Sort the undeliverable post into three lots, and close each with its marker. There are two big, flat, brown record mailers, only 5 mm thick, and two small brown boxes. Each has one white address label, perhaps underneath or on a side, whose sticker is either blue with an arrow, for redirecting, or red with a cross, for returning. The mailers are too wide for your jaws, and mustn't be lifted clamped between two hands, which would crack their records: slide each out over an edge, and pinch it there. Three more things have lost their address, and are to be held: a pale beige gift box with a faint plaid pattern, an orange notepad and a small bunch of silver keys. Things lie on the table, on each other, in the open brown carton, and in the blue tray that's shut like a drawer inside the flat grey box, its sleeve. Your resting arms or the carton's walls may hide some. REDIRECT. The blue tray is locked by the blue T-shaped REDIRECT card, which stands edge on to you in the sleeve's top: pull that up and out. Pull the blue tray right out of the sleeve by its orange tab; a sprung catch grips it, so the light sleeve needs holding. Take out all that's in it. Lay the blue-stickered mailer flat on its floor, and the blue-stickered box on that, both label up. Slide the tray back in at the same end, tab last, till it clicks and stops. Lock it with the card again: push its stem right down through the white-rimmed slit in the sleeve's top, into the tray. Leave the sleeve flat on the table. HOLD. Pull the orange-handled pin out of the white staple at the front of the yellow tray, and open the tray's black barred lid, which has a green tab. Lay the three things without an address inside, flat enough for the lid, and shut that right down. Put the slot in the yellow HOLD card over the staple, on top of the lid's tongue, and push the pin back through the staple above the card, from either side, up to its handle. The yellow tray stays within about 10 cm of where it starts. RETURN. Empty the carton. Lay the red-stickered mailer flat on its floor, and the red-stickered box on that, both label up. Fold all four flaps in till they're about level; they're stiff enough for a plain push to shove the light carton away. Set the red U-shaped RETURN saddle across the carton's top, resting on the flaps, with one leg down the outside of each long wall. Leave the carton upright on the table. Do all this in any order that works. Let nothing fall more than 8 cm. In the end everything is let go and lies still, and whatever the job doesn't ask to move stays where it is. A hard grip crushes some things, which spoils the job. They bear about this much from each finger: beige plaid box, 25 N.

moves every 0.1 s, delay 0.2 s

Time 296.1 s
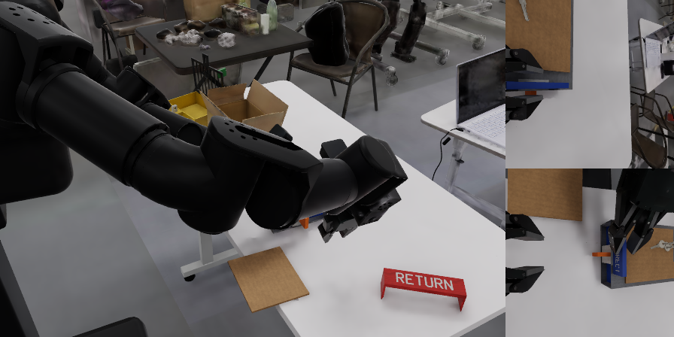C534 R540669438483591539592500538035e490584366 L526672473570565529538500408030e420623507

L505503500
L506504500
L505502500
L502500499
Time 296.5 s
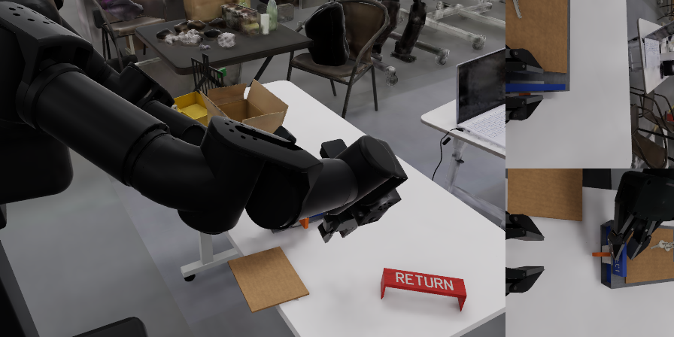C534 R540669438483591539592500538035e490584366 L528674475570565530538501408030e422621508

L501499497
L501499498500500500470
L501499498501500500470
L500499498501500500481
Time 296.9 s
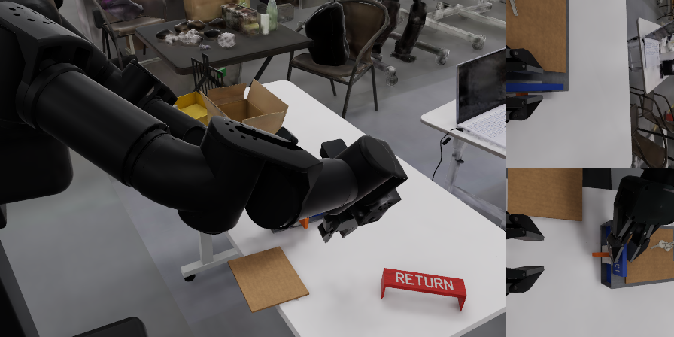C534 R540669438483591539592500538035e490584366 L528675475570565530538501408020e424620508

L500499499500501500492
L500500499500500500492
L500500500500500500492
hold
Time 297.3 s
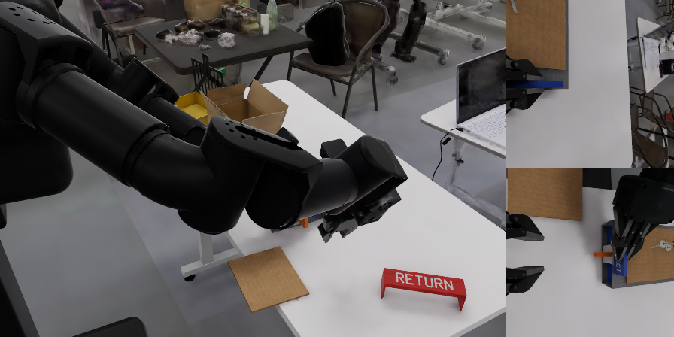C534 R540669438483591539592500538035e490584366 L528674474570564530538501407009e425619509

hold
hold
hold
hold
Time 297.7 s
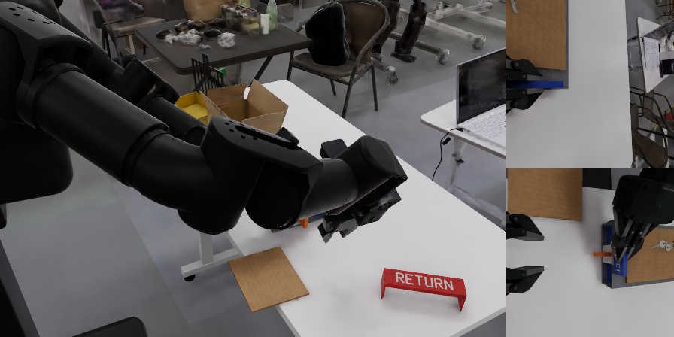C534 R540669438483591539592500538035e490584366 L528674474570564530538502407009e425619509

L500494500
L500489500
R496504514499500499500 L501482500
R491507527498500499500 L501477501
R487506532499498499500 L502479500
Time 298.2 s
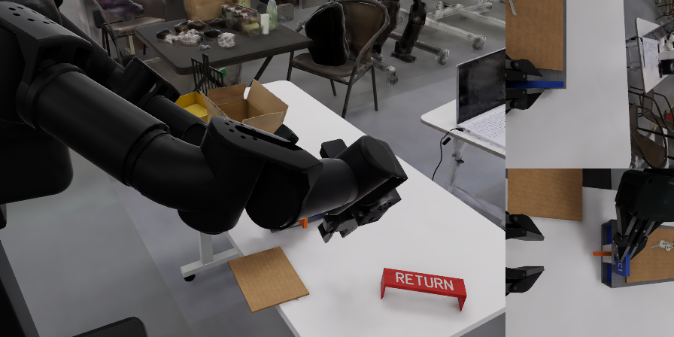C534 R541670439484591538593501537035e490584368 L528671474570565530538502407009e425618510

R489505531498499499500 L502479500
R489507532497500498500 L500478501
R488506533 L501479501e506491510
R488506531498498499500 L497489515e500494520
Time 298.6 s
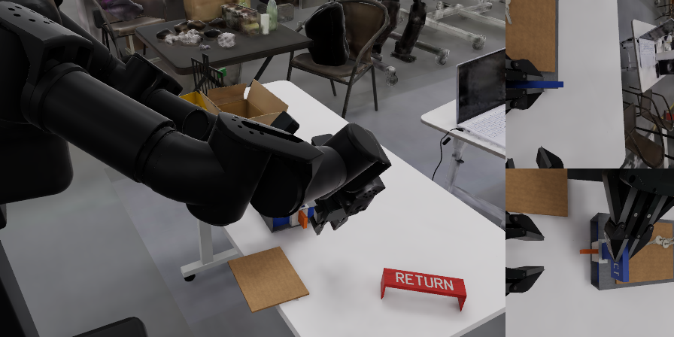C534 R536673451486593534593501537035e492586374 L528662474570565530538502407009e426617514

R489507532497499499500 L493496529
R489506531 L491501531
R495503516e499507510 L491500529
R500502503 L489500531
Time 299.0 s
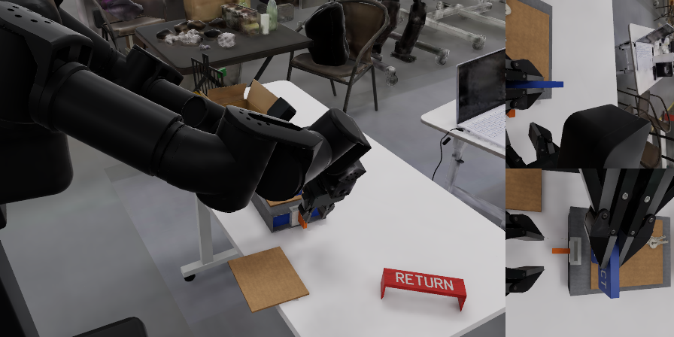C534 R531675464486594532592501539035e493588382 L526659483570564530538502408009e424615522

L490501530
L490501529
L489501531
L490501529
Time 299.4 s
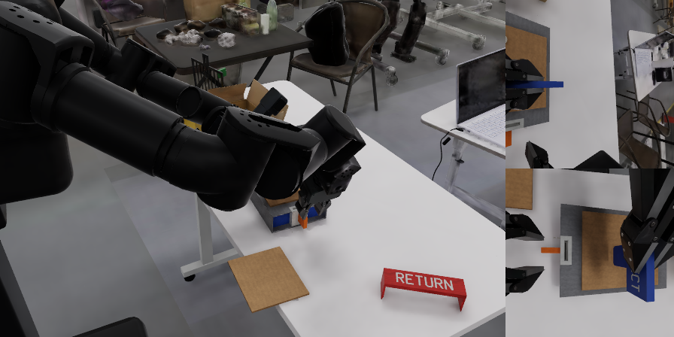C534 R531675464486594531592501539035e493589384 L522659493571564530538502407009e419614530

L490501529
L489501531
L490502530
L491501527
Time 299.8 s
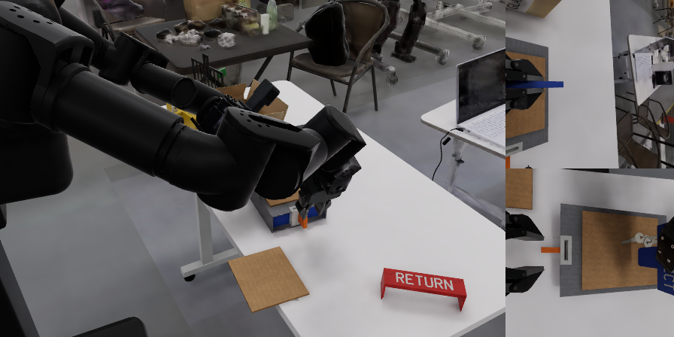C534 R531675464486594532592500539035e493589384 L518659506571564530538501407009e413613540

L491501524
L492501524
L493501518
L496501511
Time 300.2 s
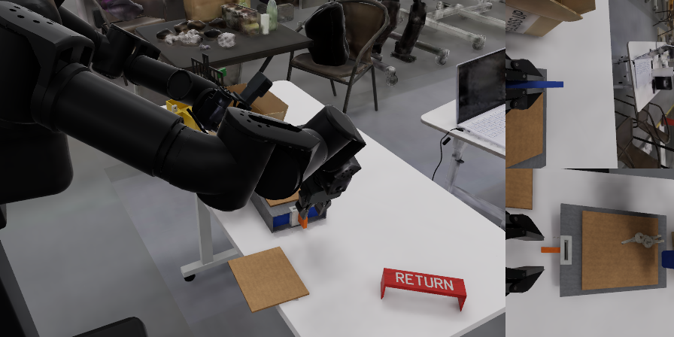C534 R531675464486594532592500539035e493589384 L515659516571564530538502407009e407611546

L498506504
L499510500e496507495
L499511500e496508494
L499510499
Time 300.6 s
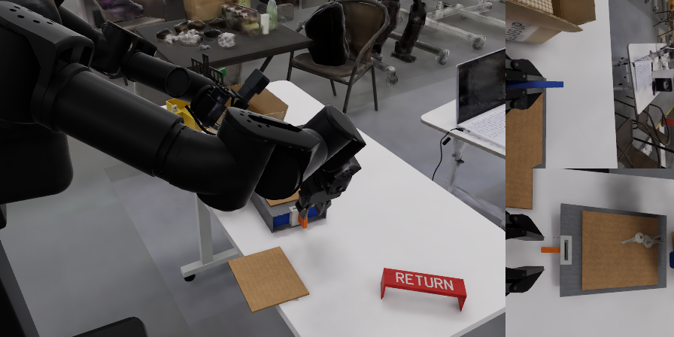C534 R531675464486594532592500539035e493589384 L514660519571564530538502407009e405610547

L500509499
L500509499
L500509499
L499507499
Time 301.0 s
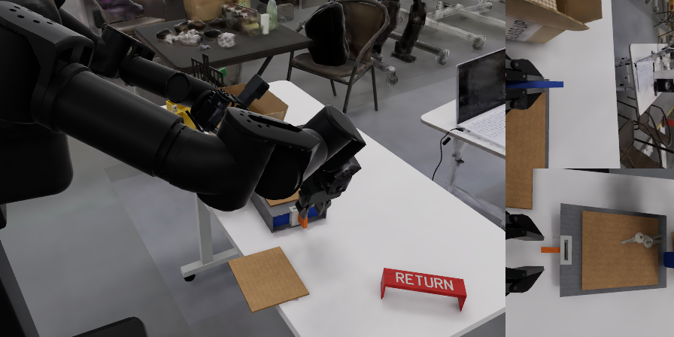C534 R531675464486594532592500539035e493589384 L514663520571564530538502408009e404612546

L499504498
L498504498
L498504498
L498504498
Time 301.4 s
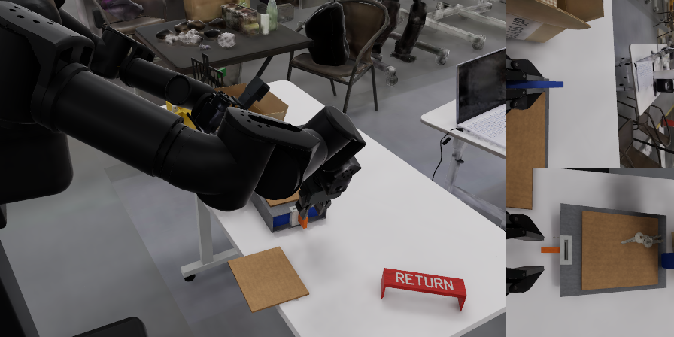C534 R531675464486594532592500539035e493589384 L514664520571564530538501408009e404612546

L498504498
L498504499
L498504499
L498504499
L498504499
L498504499
L498504499
L498504499
L498504499
R496510503500501499500 L498504499
R492520507 L498504499
R490526508 L498504499
R493526507 L498504499
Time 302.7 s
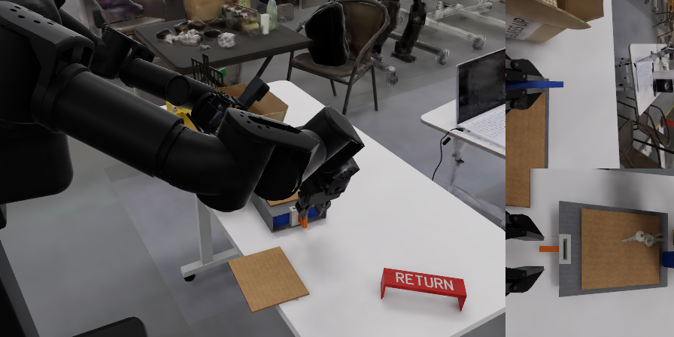C534 R530679466488594532593499538035e492591385 L514664520571564530538501408009e404612546

R496520504 L498504499
R497513503 L498504499
R499506501 L498504499
R499503500 L498504499
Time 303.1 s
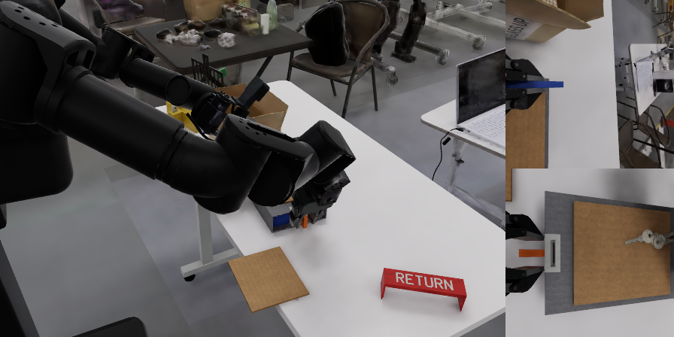C534 R528686468487594532593500538035e491595389 L514664520571564530538501408009e404612546

R500501499499500500466 L498504499
R500501499499500500466 L498504499
R500500500500500500478 L498504498
R500500500500500500493 L498504499
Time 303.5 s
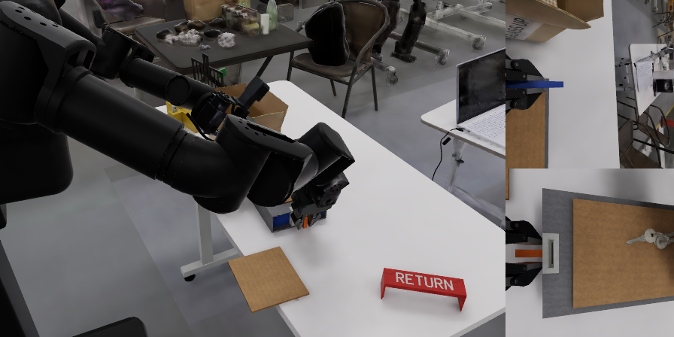C534 R528687468487594531593500538009e491595389 L514664520571564530538501408009e404612546

R500500500500500500493 L498504499
R500500500500500500492 L498504499
R502500495 L498504499
R503500491 L498504499
R504500489 L498504499
R505500488 L498504500
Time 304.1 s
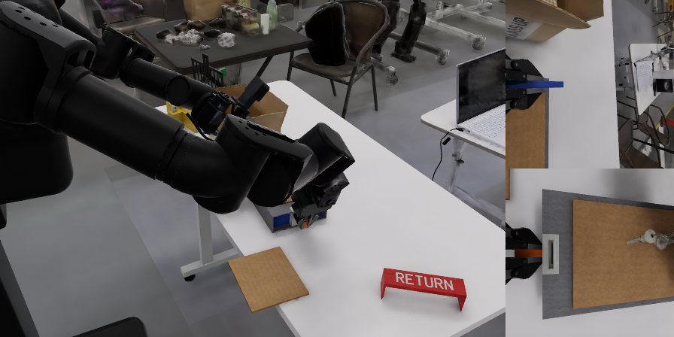C534 R528687467487594532592500538009e491595389 L514664519571564530538501407009e404613546

R508500479 L498503500
R512500469 L498503500
R509500477 L498504500
R509500478 L498504500
